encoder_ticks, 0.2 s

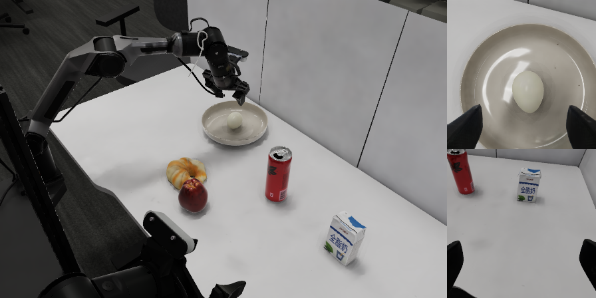R joints 3 -3 -26 2 59 -7, 112 -302 247, 88 5 -48, 9 -99 6, 100. L joints -19 132 -122 17 66 -41, 531 189 128, 37 15 -92, 32 -95 -2, 70. Camera -78 -580 764, 46 61 -65, 80 -60 0
2088,2016,1757,2072,2725,1973,100,1828,3555,661,2243,2796,1580,70

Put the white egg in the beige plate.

2088,2016,1757,2072,2725,1973,100,1824,3548,659,2241,2799,1585,70
